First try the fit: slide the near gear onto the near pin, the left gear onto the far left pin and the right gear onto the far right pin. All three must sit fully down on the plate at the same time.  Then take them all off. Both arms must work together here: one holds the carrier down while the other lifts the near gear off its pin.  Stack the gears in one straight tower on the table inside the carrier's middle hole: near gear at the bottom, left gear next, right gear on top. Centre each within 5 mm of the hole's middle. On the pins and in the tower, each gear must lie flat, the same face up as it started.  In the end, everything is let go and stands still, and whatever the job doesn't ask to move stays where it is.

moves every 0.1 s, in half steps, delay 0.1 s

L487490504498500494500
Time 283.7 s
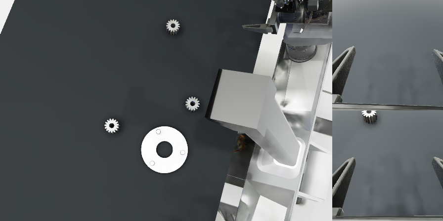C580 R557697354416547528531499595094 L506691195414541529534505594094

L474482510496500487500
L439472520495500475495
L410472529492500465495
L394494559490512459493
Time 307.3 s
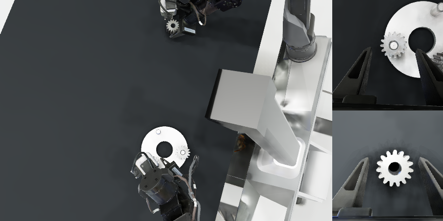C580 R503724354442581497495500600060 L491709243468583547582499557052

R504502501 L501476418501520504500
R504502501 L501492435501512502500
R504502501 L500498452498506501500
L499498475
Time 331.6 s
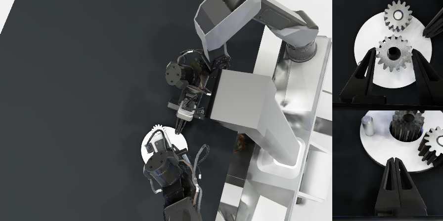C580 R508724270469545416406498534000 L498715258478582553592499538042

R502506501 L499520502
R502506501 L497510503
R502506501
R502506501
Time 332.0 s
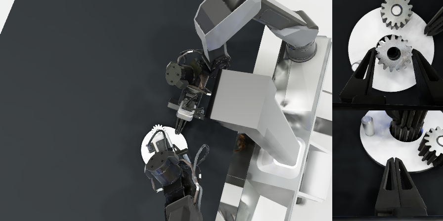C580 R508724270469545416406498534000 L498718258479583552592499538042

R502506501 L499496502
R502506501 L499496502
R502506501 L499496502
R502506501
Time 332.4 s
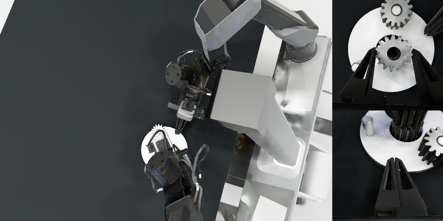C580 R508724270469545416406498534000 L498717258479582552592499538042

R502506501
R502506501
R502506501 L498498501501500502514
R502506501 L498498501501500502512
R502506501 L500500500498500501509
R502506501 L503504497
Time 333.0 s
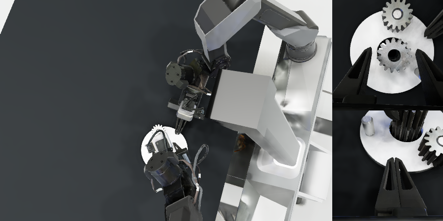C580 R508724270469545416406498534000 L498716259478581554592500539053

R502506501 L503504497
R502506501 L503504497
R502506501 L501494498
R502506501 L502484499
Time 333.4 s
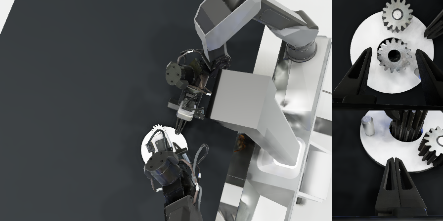C580 R508724270469545416406498534000 L498717258479582552592500538053

R502506501 L499466502
R502506501 L499454502
R502506501 L489464526507500502500
R502506501 L481480549512502505500
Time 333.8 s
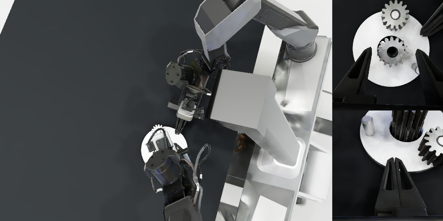C580 R508724270469545416406498534000 L498710259478582553592500538053

R502506501 L478506561512504505500
R502506501 L483526561511504503500
R502506501 L487536541506502500500
R502506501 L494540521
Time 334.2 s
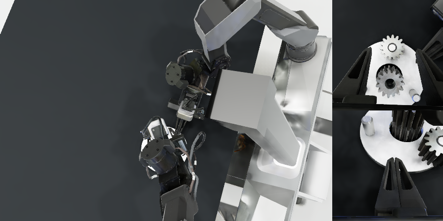C580 R508724270469545416406498534000 L494712271477576561593499536053

R502506501 L495536506
R502506501 L498532501
R502506501 L501532496
R502506501 L501532496
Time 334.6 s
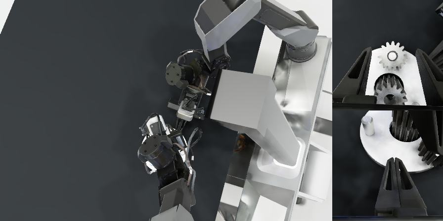C580 R508724270469545416406498534000 L493717272477576561593499537053

R502506501 L501536496
R502506501 L499538496
R502506501 L501528496
R502506501 L501514496
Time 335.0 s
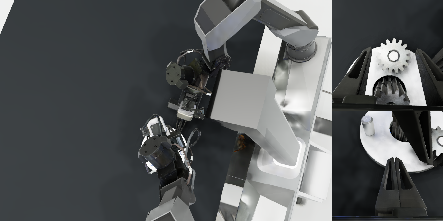C580 R508724270469545416406498534000 L494722272477576560593499537053

R502506501 L499504498
R502506501
R502506501
R502506501
R502506501
R502506501
R502506501
R502506501 L500500500501500502479
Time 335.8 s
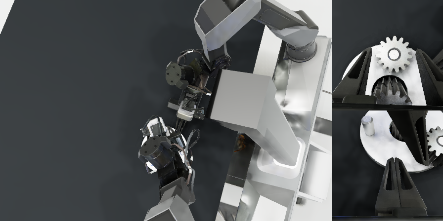C580 R508724270469545416406498534000 L493723271477576560593499537053

R502506501 L500500500501500502479
R502506501 L502502499500500500487
R502506501 L502502499500500500490
R502506501 L502502499498500501490
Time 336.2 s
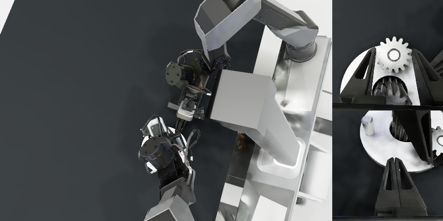C580 R508724270469545416406498534000 L493722272476576561593500537042

R502506501 L502502499498500501490
R502506501 L499496504
R502506501 L496490507
R502506501 L498478507
R502506501 L497468509
R502506501 L498458509
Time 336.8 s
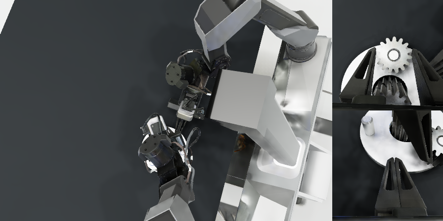C580 R508724270469545416406499534000 L494722272477578558593500536042

R502506501 L496448507
R502506501 L497442505506500500490
R501506502 L497440505507500502490
R501506502 L502438491507500502490
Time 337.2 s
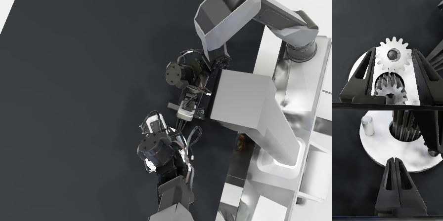C580 R508724270469545416406499534000 L494715271478579558594500535042

R501506502 L506438479507498502490
R501506502 L513452452507496502490
R501506502 L520470434507494502490
R501506502 L517492445504494501490
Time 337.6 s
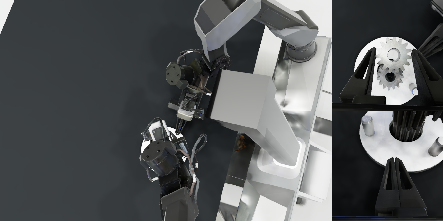C580 R508724270469545416406499534000 L497709263477578558593500537042

R501506502 L505500469505496503490
R501506502 L497506490505498503490
R501506502 L496508499
R501506502 L495502504
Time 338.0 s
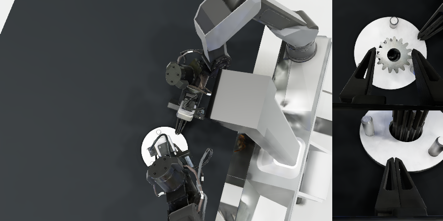C580 R508724270469545416406499534000 L498711258476578558592500538042

R502506501 L497498503
R501506502 L497494505
R501506502 L497494505
R501506502 L497494505
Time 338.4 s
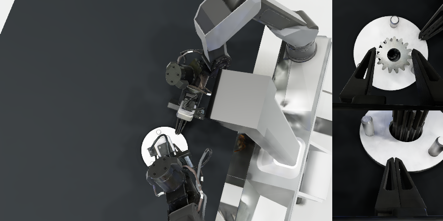C580 R508724270469545416406499534000 L498711258476578558592500538042

R501506502 L497494503
R501506502 L497494503
R501506502 L499496502
R501506502 L499496502
R501506502
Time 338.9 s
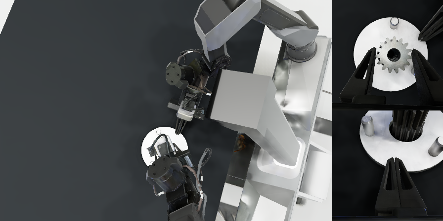C580 R508724270469545416406499534000 L498711259476577559592500539042

R501506502
R501506502
R501506502 L498498501500500500514
R501506502 L498498501500500500512
R501506502 L500500500500500500509
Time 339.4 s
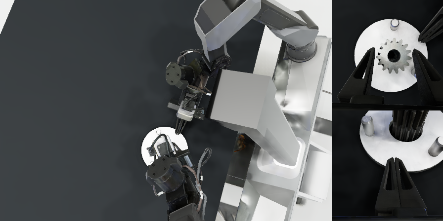C580 R508724270469545416406499534000 L497710259475576560592500539053

R501506502 L503506497
R501506502 L503506497
R501506502 L503504497
R504494505 L503494497
R505482509 L502484499
R508462521 L500466500
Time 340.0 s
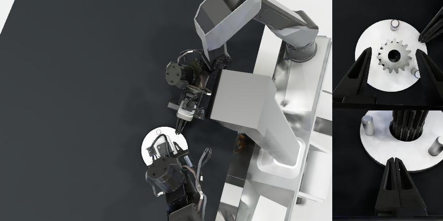C580 R508724271470546417406500534000 L498710259476577559593500538053

R508444527 L497452503
R511434530497500505500 L505444490
R517432528494502508500 L515442475
R531438533496502507500 L523438460
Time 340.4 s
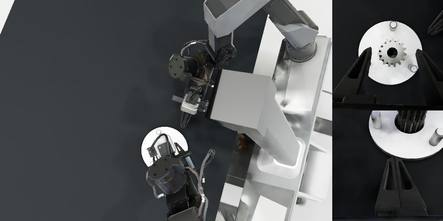C580 R513718276472549418406502533000 L500702256476578558592500538053

R536438535496500507500 L528432452
R524444526494500508500 L522444462
R511452517494502508500 L515456475
R502466508494502508500 L507478489
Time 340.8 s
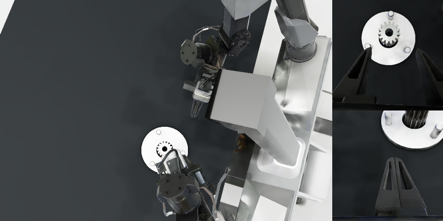C580 R519711282471549418406501534000 L504692249476577559592500538053

R499476502495500506500 L503490497
R496482499495500506500 L500496500
R493480498495502506500
R491480497495502506500
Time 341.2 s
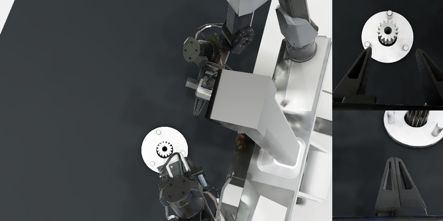C580 R520711282471549418406502534000 L504691248476577560593500538053

R493480496495500506500
R493486498495500506500
R498490499
R498496499
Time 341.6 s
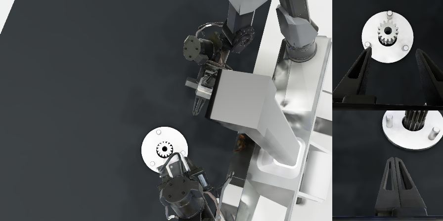C580 R519709282470547417406500534000 L504691248476577560592500538053

hold
hold
hold
hold
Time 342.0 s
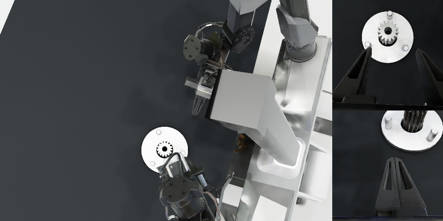C580 R519709282470547417406500534000 L504691248476577560592500538053

hold
hold
hold
hold
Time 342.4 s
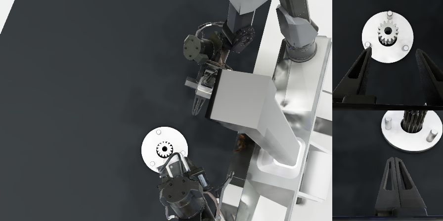C580 R519709282470547417406499534000 L504691248476577560592500538053

hold
hold
hold
hold
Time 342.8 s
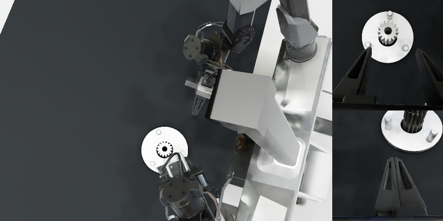C580 R519709282470547417406499534000 L504691248476577560592500538053

done
